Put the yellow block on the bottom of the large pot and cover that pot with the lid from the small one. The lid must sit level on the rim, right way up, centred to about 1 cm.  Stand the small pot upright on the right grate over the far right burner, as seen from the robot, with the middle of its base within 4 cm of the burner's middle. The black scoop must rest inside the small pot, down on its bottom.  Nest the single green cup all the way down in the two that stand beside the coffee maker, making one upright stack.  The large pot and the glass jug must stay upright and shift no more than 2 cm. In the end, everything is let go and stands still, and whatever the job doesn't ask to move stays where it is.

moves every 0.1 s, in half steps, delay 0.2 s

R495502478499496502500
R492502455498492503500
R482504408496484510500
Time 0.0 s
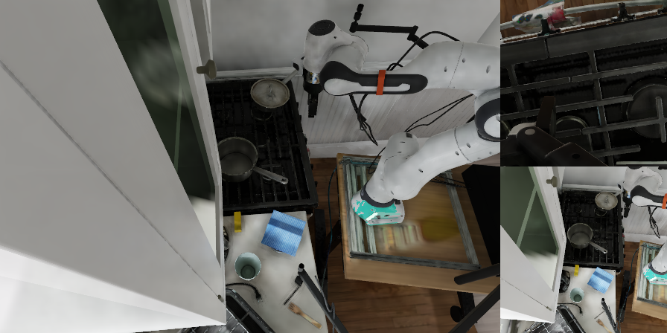C559 R557706435511599507490508401088e655631373

R476504368494480513500
R474504338494474517500
R472504325493474522500
R474506322492474524500
R476506323492474524500
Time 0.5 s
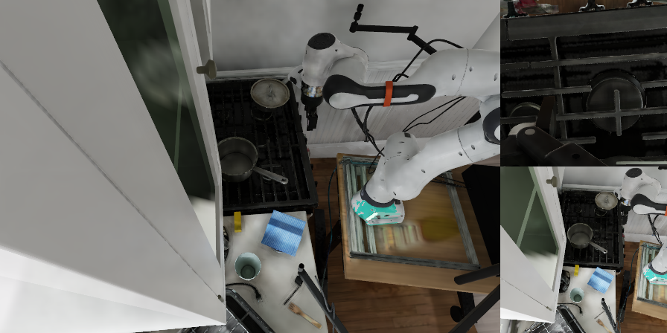C559 R553707417507600506502506400088e660633372

R476508323491474522500
R475508324491474522500
R473510323492474521500
R472508325492474521500
R473508330490474520500
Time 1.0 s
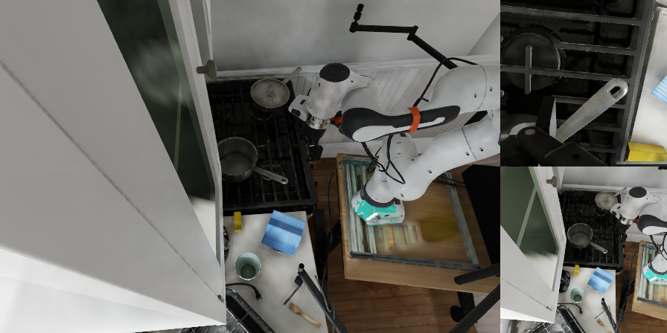C559 R546708384495600501520502402088e669637374

R473508335491476518500
R477506359491480515500
R478506376492482514500
R481506406492488509500
R483506426493490507500
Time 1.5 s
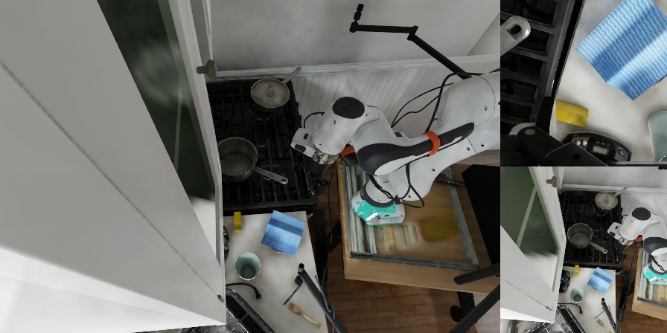C559 R542709354484599495537502407088e670638377

R489504453495496504500
R492502471
R494500482
R495498485
R497498486
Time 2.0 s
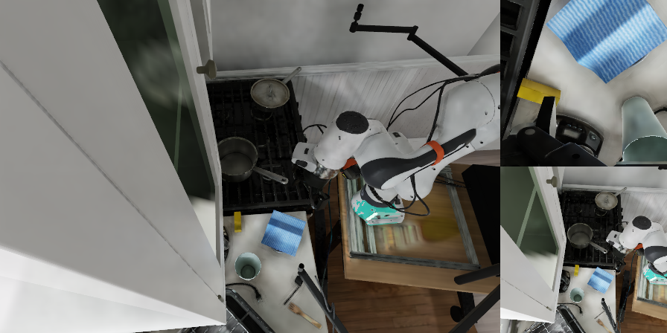C559 R540711344482598493543502410088e668637379

R497498486
R497498489
R498498492
R498500496
hold
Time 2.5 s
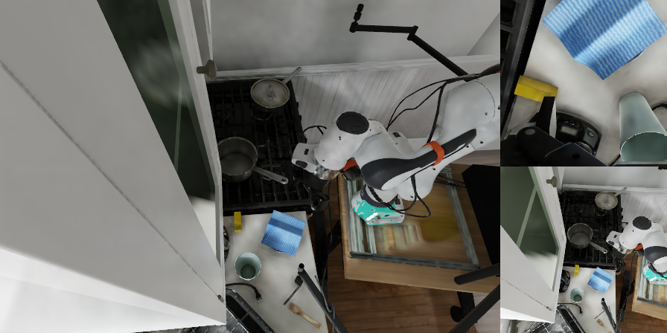C559 R539710343481598492542501409088e668637379

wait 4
R497498501e499500502
R486502500501500503500e492496502
R468506502502500508500e482490503
R448512503504498512500e466484505
R431520504507498516500e454478506
R418528503509496520500e438472509
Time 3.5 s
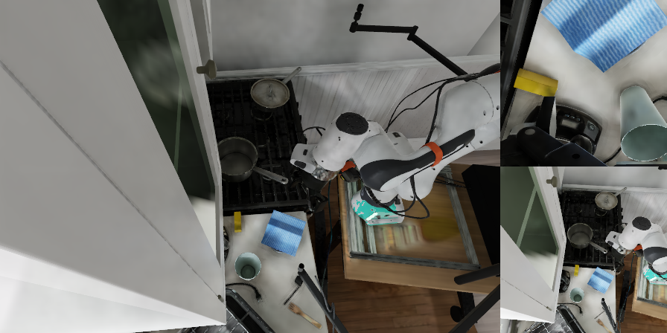C559 R537710342478597491542501409088e666636378

R407534499510494522500e426470508
R400538490507492526500e418470508
R398544479506490528500e410470505
R401546467505486529500e403472501
R406550454504482531500e399476496
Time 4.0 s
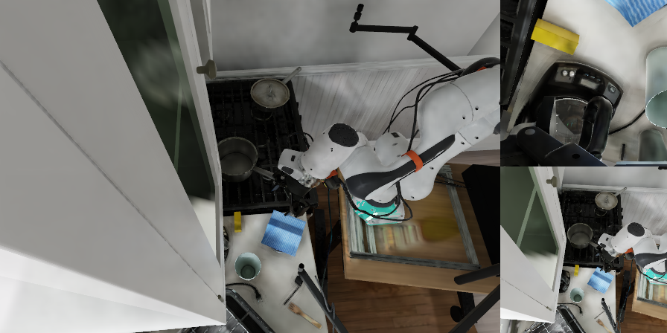C559 R520714340464593493543510410088e655631379

R415552440502478532500e395480491
R428554427498474529500e392484487
R444556416495470527500e393490483
R461556407491468525500e395494480
R477556404490468524500e398500474
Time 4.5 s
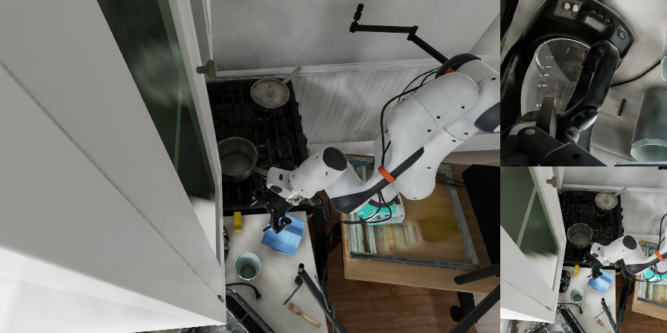C559 R503721328446583487550519416088e637627377

R493556401487466520500e404504473
R510554405485466517500e409508472
R520550411484468514500e419510471
R529546419485470509500e428512472
R533540431486472508500e440512475
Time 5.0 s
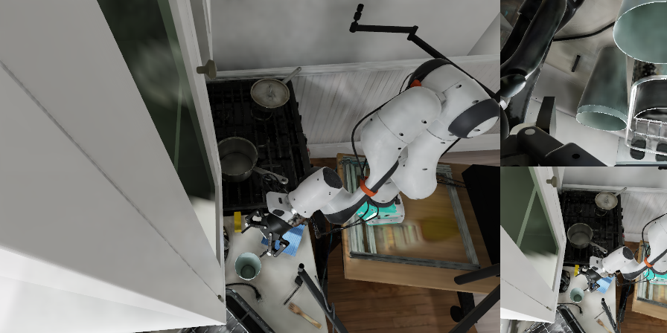C559 R499730309439572468563520425088e619627373

R535532444489474507500e451512481
R531524458491480504500e463510484
R526516474493486503500e478506491
R518508486499490502500e490502496
R512504496501494503500
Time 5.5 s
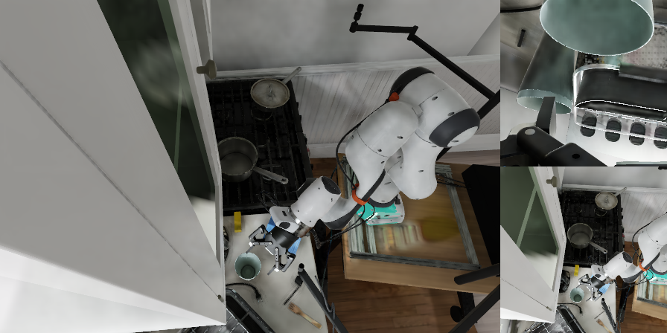C559 R504736296441565452573516433088e609630368

R509500501
R507500504
R506500506
R506502506
R506502506
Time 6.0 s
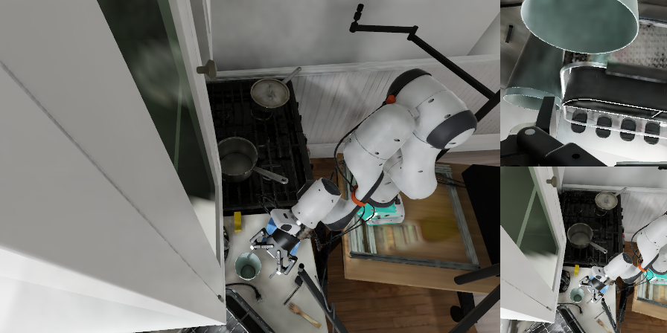C559 R505737294442564450574515434088e607630367

R506502506
R504500505
R503498502
R503498502
R502496501
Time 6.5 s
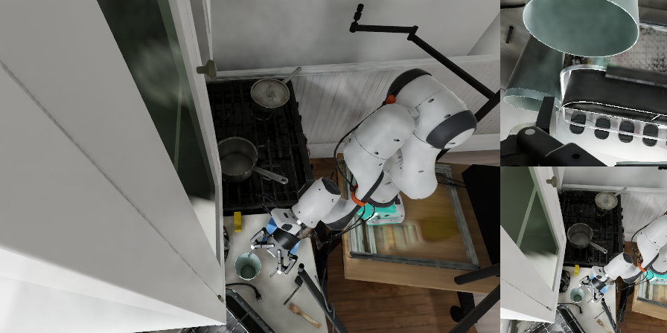C559 R505738295442565450574516435088e607630367

R502496501
R502496501
R502496501
hold
hold
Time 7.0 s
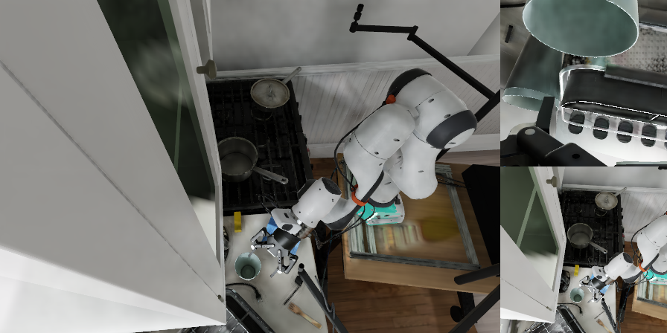C559 R506737295442564450575517436088e607630367

hold
hold
hold
hold
R498516496504504493460
R497528493507506488460
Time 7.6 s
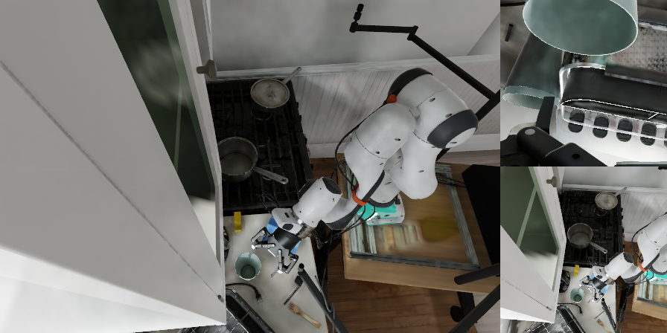C559 R506737295442564450575517436088e608630367

R492554486511510479460
R487572475514514473464
R478582467511512479473
R469588462507508485483
R470582465504504490492
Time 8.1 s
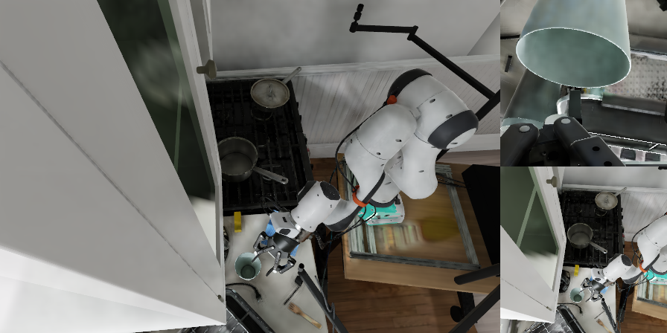C559 R507744296446572457573515434053e607630366

R469574474503502495500
R470550484
R472530488
R477516488
R480510487
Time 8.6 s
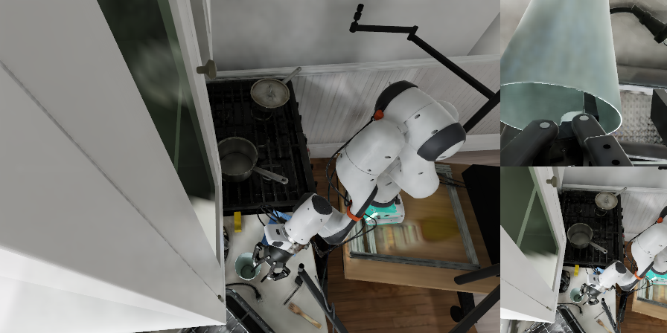C559 R505755292450577460572512432041e600633360

R481508488
R483508489
R485508491
R490508494
R493506496
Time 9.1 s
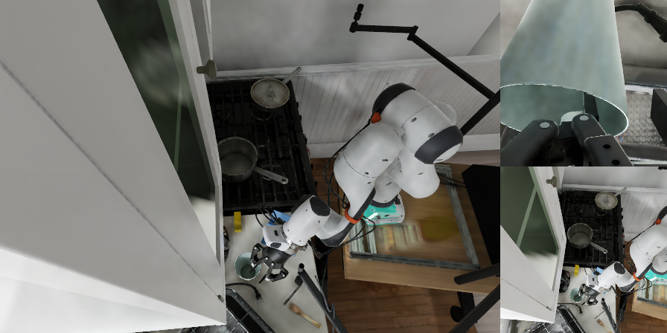C559 R504756292449576460572512432041e598634359

hold
hold
R502496501
R503496502
R503496502
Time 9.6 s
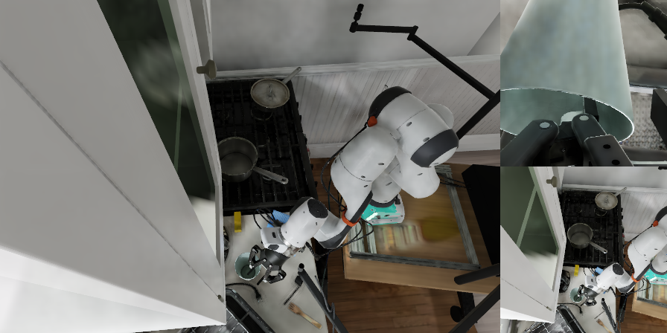C559 R502757291449576460572512432041e596635358

R503496502
R503496502
R503496502
R503496502
R503496502
R503498502500500500460
R503498502500500500460
R503500502500500500462
R503500502501500498472
R505502503501500498481
R505502503501500498490
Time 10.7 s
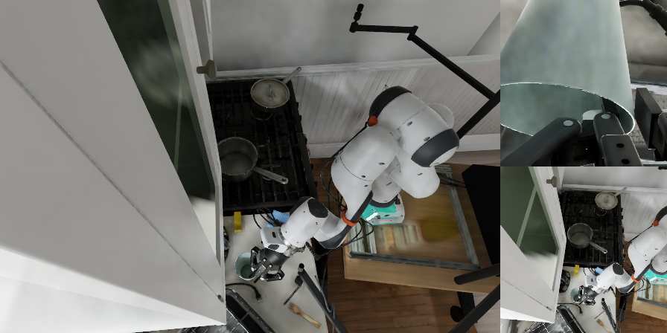C559 R502757291449576460572512432015e596635358

R503502502501500498494
R503502502501500498494
R502502501500500500494
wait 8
R500478500
R500456500500502500494
R500412512496504502494
R498374522491506506494
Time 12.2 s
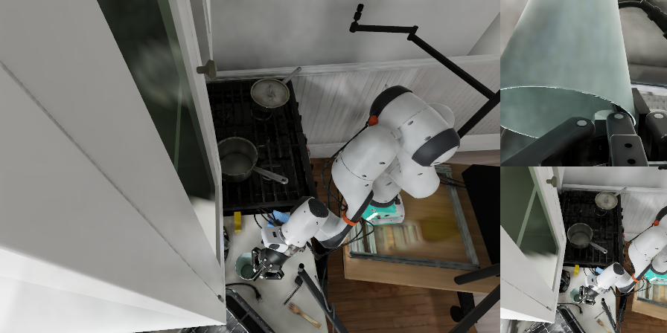C559 R503756291449576460572512432007e598635359

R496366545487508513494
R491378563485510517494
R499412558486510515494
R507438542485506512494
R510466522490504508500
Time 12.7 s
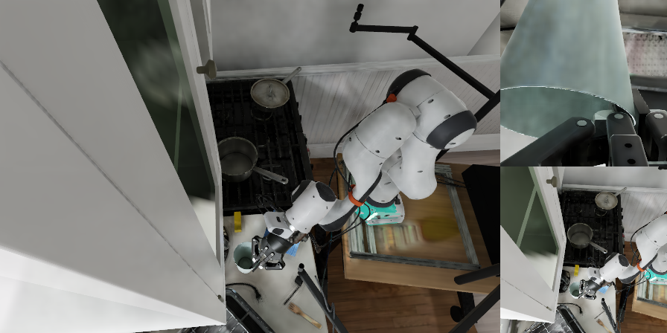C559 R501737296443570457570513429004e607630367

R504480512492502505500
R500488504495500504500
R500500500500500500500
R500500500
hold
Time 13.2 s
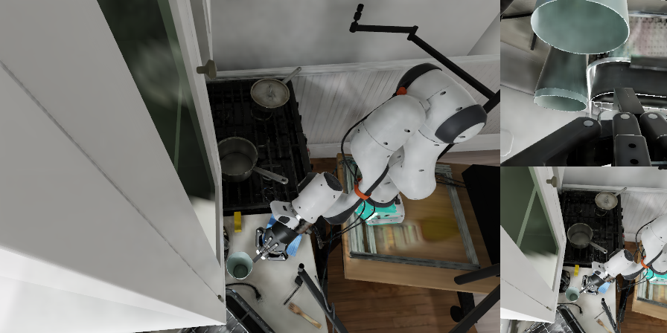C559 R503733300440566455568512427001e613628370

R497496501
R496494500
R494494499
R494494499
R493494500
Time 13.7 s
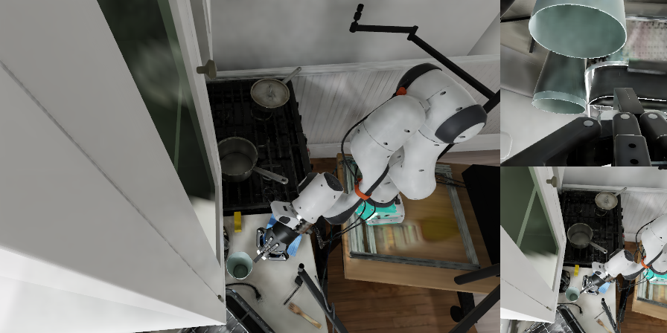C559 R504733300441567455568512428001e613628370

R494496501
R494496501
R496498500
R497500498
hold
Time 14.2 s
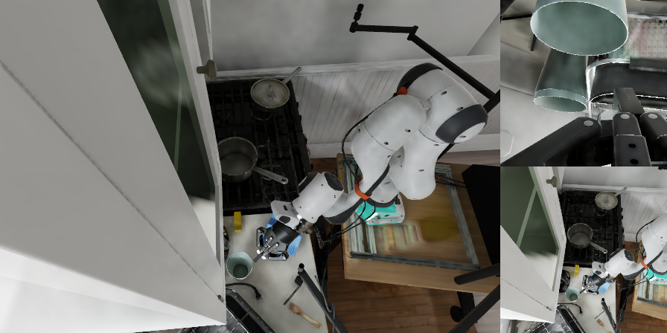C559 R504732300440566455568512427001e613628370

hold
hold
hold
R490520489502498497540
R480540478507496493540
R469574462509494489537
